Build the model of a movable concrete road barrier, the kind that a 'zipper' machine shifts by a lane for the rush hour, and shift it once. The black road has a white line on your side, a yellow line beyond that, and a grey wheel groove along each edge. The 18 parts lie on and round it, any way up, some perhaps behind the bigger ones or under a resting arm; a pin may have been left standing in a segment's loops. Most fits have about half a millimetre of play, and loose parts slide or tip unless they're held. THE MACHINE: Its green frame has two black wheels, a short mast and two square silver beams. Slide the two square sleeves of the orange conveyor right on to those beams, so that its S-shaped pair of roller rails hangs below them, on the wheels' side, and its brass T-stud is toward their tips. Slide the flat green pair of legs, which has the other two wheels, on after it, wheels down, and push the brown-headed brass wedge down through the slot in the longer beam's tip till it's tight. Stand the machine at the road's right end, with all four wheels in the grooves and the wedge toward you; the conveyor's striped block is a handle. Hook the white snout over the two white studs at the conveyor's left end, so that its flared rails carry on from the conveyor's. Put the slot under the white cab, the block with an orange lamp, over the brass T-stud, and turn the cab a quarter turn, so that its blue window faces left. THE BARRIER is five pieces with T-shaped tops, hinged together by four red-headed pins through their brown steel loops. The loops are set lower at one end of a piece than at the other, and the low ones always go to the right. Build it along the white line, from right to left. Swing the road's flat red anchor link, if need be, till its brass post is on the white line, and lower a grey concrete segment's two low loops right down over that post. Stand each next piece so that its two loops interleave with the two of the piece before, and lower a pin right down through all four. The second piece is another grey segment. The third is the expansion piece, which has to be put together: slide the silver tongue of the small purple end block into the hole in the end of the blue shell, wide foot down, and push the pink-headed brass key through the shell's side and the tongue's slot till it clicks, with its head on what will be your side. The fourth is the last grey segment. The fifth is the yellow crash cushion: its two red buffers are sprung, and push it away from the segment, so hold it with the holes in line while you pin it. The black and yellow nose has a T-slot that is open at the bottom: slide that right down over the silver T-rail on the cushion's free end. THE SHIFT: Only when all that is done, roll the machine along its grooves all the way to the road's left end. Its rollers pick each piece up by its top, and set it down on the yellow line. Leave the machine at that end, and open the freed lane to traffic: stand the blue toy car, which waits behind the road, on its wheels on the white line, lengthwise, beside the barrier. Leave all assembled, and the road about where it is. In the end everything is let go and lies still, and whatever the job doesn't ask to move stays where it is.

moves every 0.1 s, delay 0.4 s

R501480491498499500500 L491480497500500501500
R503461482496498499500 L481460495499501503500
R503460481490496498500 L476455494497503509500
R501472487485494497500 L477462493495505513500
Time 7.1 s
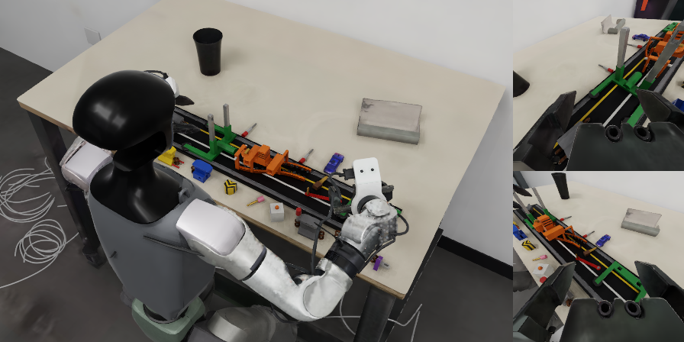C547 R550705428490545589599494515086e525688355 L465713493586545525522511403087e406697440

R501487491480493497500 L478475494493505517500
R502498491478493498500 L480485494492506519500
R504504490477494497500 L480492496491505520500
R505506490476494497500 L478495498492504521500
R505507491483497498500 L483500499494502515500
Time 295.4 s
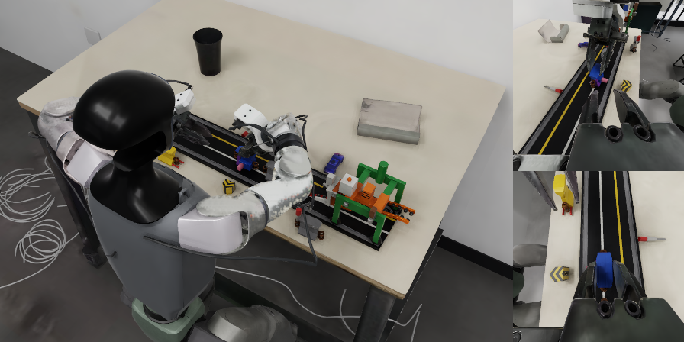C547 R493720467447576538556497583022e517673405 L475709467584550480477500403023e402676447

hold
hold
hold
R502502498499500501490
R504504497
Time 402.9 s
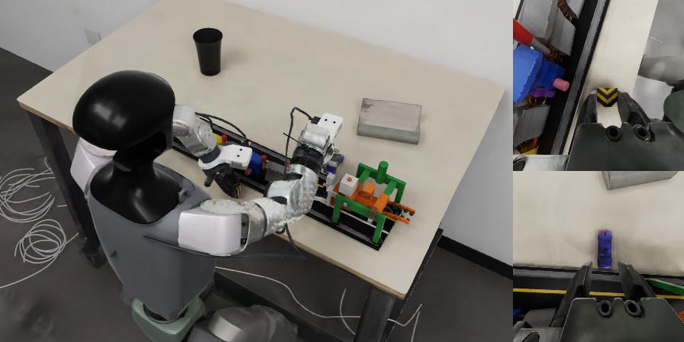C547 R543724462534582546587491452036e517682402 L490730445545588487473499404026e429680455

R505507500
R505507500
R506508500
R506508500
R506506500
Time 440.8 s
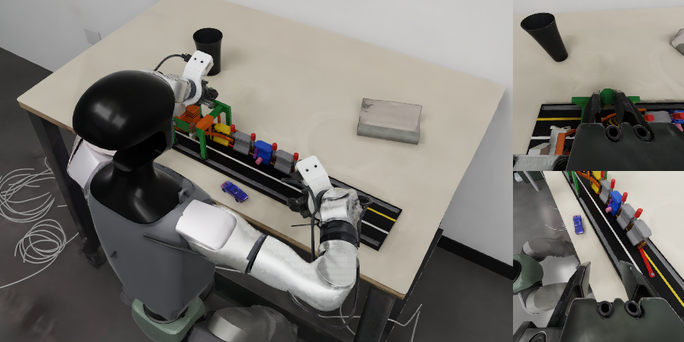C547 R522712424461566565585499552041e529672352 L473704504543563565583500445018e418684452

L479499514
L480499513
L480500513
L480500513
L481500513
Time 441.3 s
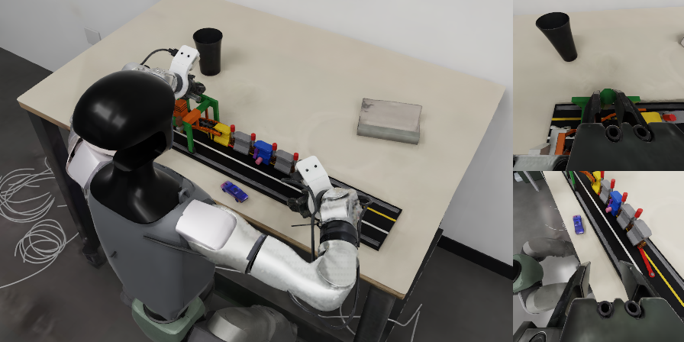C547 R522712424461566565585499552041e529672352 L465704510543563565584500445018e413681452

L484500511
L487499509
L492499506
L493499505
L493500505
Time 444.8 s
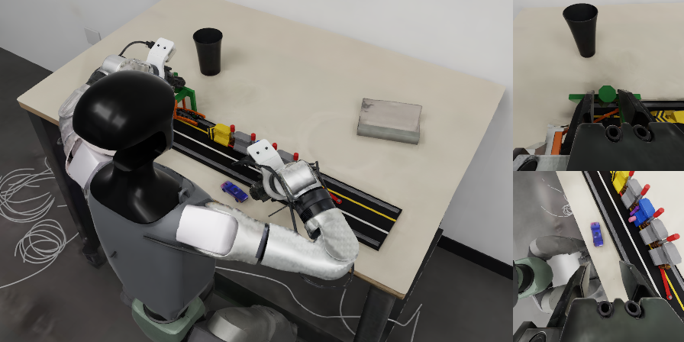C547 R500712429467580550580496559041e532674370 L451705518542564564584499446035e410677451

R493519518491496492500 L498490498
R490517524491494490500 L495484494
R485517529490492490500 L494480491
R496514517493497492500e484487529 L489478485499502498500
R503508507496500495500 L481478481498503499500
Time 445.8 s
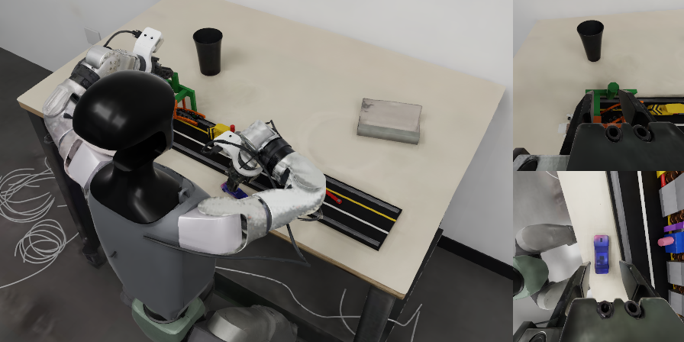C547 R490724443476594526571499570041e522673399 L444694514541563565584502445035e402671447

L480488480503509494500
L484483484505509493500
L496471495508507491500
L491472500510504495500
Re501494500 L485490495505502498500
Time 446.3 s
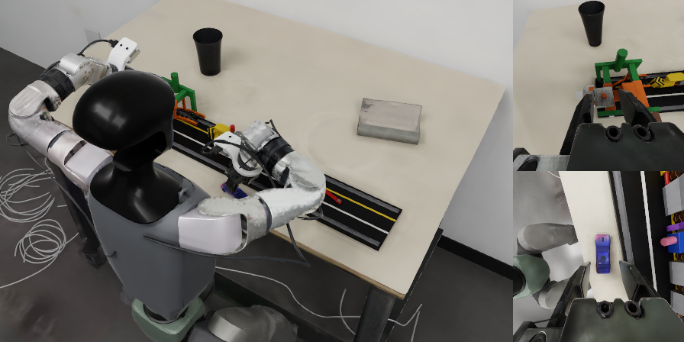C547 R490724443476594525571499571041e522673400 L428701503543570557578503438035e391666438

Re501494500 L481499492502501498500
L484497494502501499500
R502501500 L486498495502501499500
R502501500 L488500496
R502501500 L489501496501500499500
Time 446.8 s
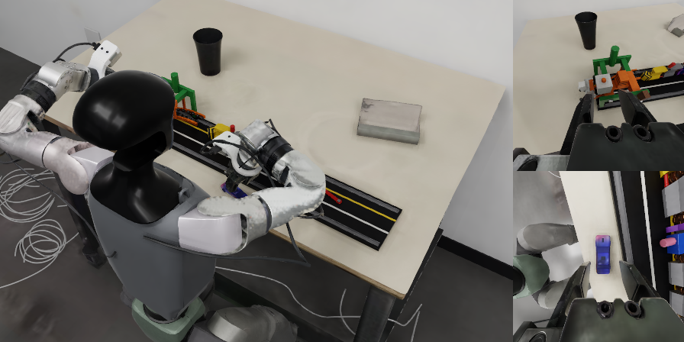C547 R489723443476594525570499572041e522672400 L425695499554560558573499432035e386669431

L490500496
L489501496501501499500
L490501496
L492501498
L494501500
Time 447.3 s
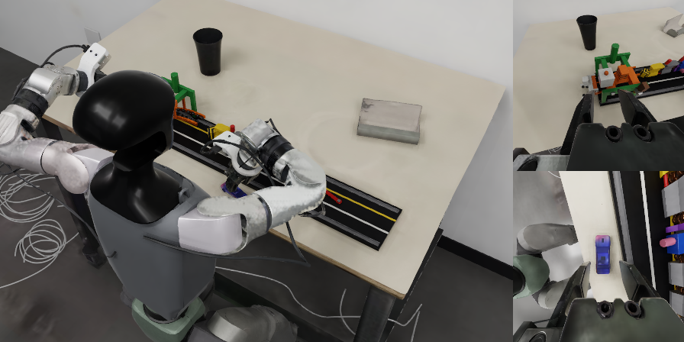C547 R490723443476594526570499571041e522671400 L421695497557558558572499431035e384672428

L495502500
L495502500
L495502500
L496501500
L497501500
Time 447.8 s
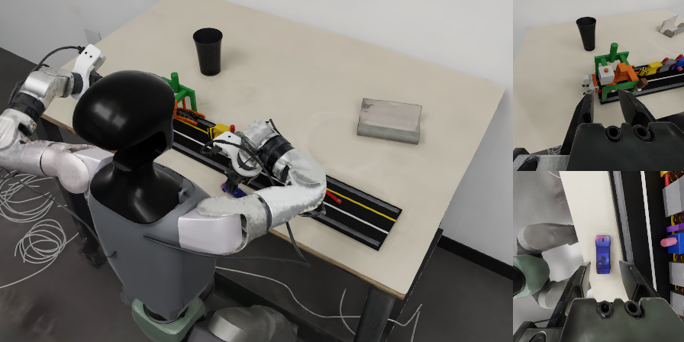C547 R490724443476594525570499571041e522671400 L420694497558557558571500429035e384673426

L498501500
hold
hold
hold
hold
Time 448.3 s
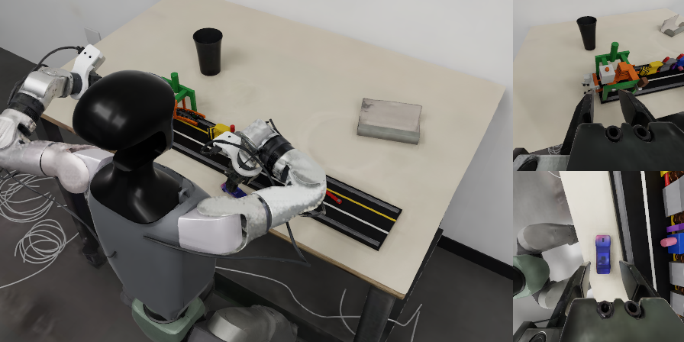C547 R490724443476594525570499571041e522672400 L419694496558557558571500430035e384673426

R500505500
R500509500
R500511501
R500510502
R499509502
R499509502
R499508503
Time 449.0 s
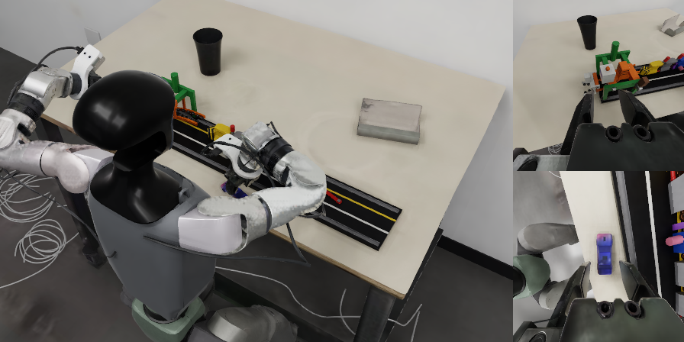C547 R490726443475594525571500570041e522673400 L419695496558557558571500430035e384673426

R499507502
R499504502
R499502501
R499501502
hold
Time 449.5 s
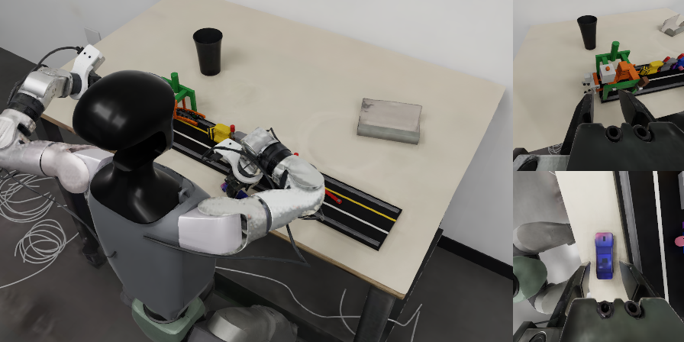C547 R490729443476594525571500570041e522674400 L419695496558557558571500430035e384673426

R499501501501499499460
R499500501501499499460
R499500500501499500473
R499500500501499500476
R499500500500499500476
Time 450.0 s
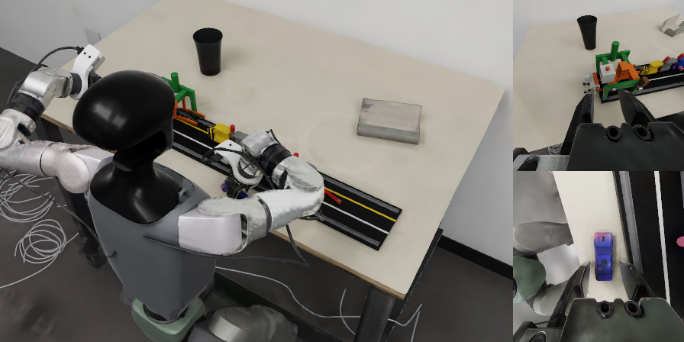C547 R490730443476594525571499570027e522675400 L419695496558557558571500430035e384673426

R501500500500500500476
hold
hold
hold
hold
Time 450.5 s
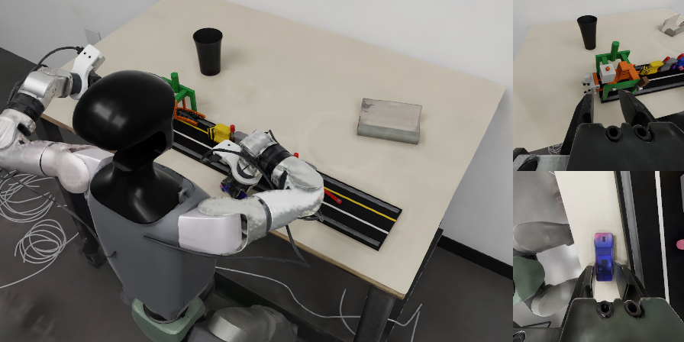C547 R489730443476593526570499571025e522674399 L419695496558557558571500430035e384673426

R506488502500499500490
R512476504500498500490
R524477508500495499490
R531485510500491500490
R537492513500490500490
R538494513501490499490
R533495512501492499490
R529495510501493499490
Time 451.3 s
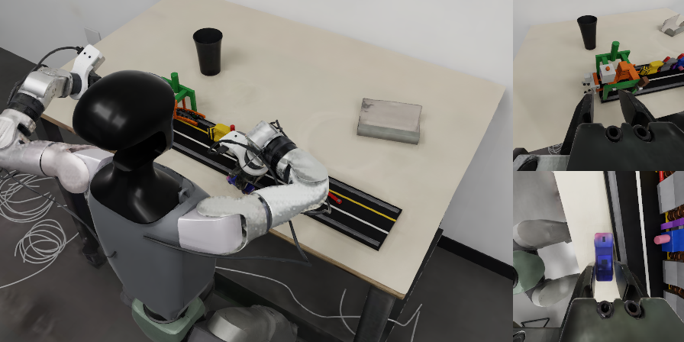C547 R496724445474594524567499575025e524669399 L419695496558557558571500430035e384673426

R524495509501495499490
R519494508501496499490
R513495507501497499490
R508499506
R505502505
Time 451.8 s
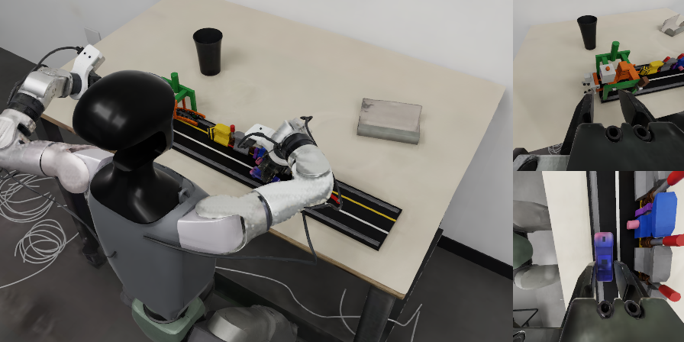C547 R509722449471594521558500582025e525666398 L419695496558557558571500430035e384673426

R503504505
R503506504
R503507504500499500490
R504506503
R503504502
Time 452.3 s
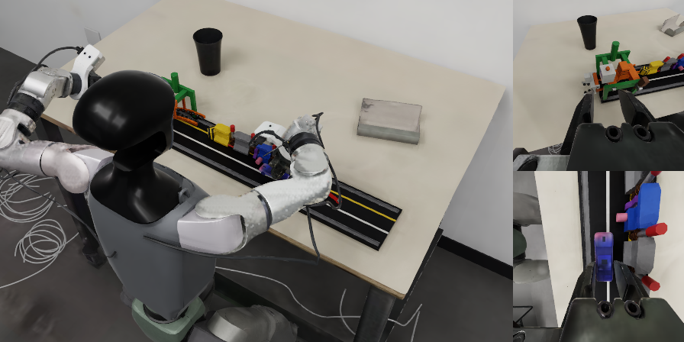C547 R513723451472594521555498583025e524666399 L419695496558557558571500430035e384673426

R502501501
hold
hold
hold
R500503502
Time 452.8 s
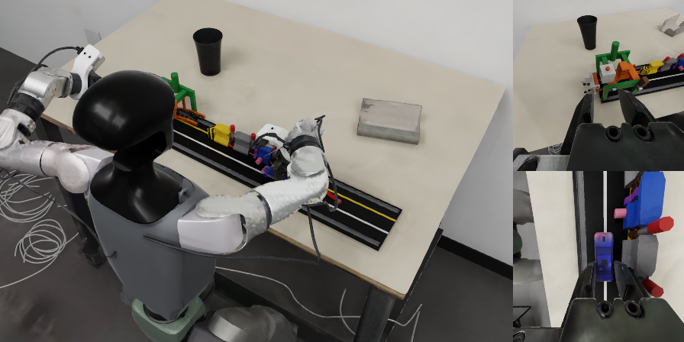C547 R514725452471594521555498584025e523668400 L419695496558557558571500430035e384673426

R501505502499499499490
R501505502
R502505501
R501506500
R501505500
R501502500
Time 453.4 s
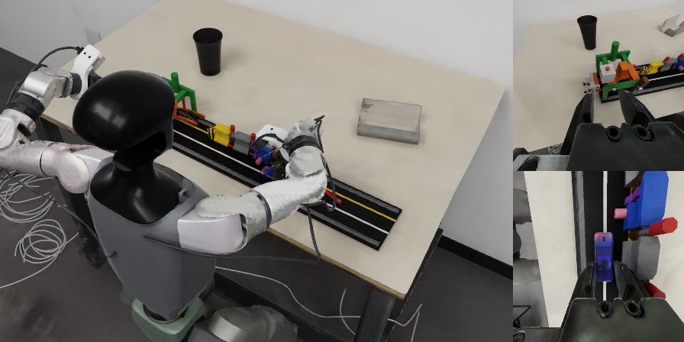C547 R514726452472594520554499584025e522669401 L419695496558557558571500430035e384673426

R500501501
hold
hold
hold
hold
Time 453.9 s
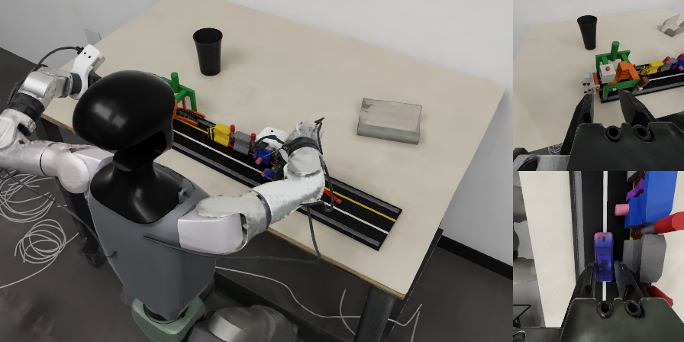C547 R514728452472594519554499584025e521669401 L419695496558557558571500430035e384673426

hold
R500501500
R501501500500500499514
R500500500500500500508
R500500500500500500506
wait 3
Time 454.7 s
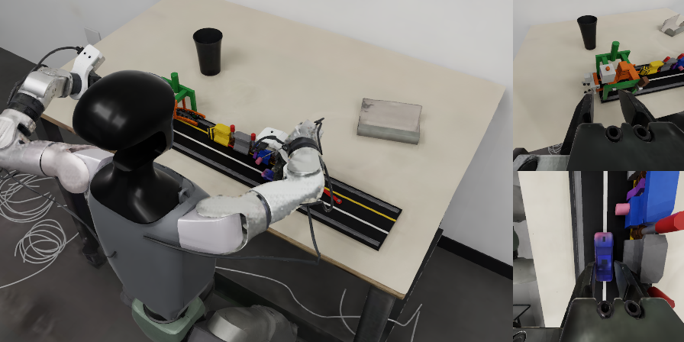C547 R515728452472594519554499584033e522669401 L419695496558557558571500430035e384673426

R501485498501501500500
R502470496502502500500
R499467494505509503500
R492474493508515507500
R491480489510519510500
R492481486510520511500
R495477481511519512500
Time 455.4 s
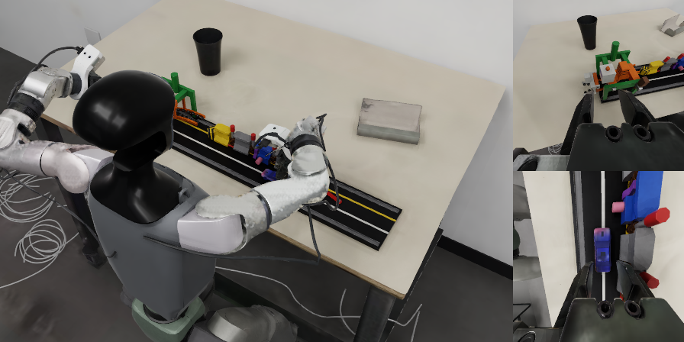C547 R516721451474594522557496582033e525666397 L419695496558557558571500430035e384673426

R496473479511517513500
R497470476513516514500
R496468475514515514500
R495476485511509509500
R492483497507503505500
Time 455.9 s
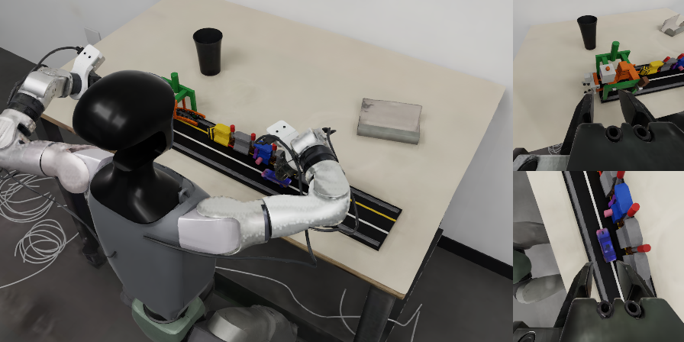C547 R517714443472586543580495560033e531664383 L419695496558557558571500430035e384673426

R493492504503499503500
R498496501
R499497501
R499497501
R499497501
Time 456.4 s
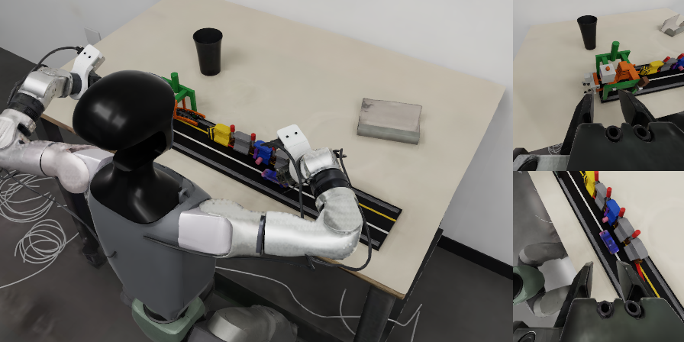C547 R516707437470577556587498549033e533662369 L419695496558557558571500430035e384673426

hold
hold
hold
hold
hold
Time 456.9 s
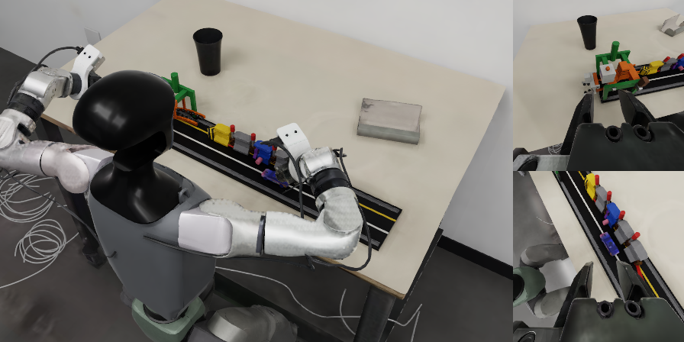C547 R515706437469576557587499549033e533662369 L419695496558557558571500430035e384673426

hold
hold
hold
hold
hold
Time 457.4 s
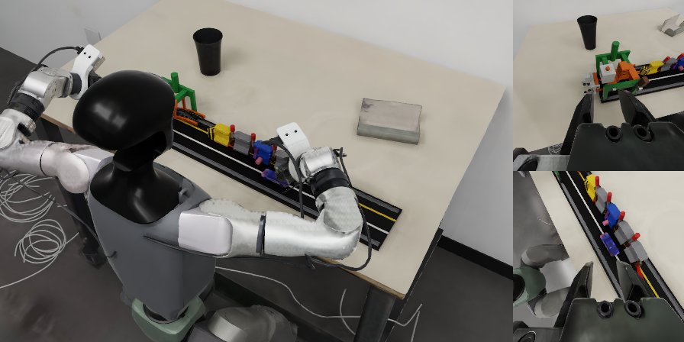C547 R515706437469576557587499549033e533662369 L419695496558557558571500430035e384673426

hold
hold
hold
hold
hold
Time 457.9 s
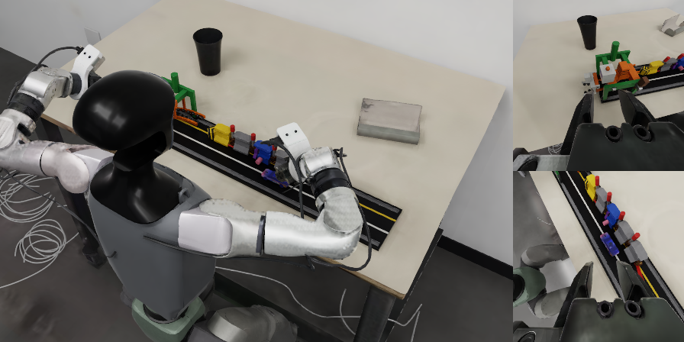C547 R515706437469576557587499549033e533662369 L419695496558557558571500430035e384673426

done
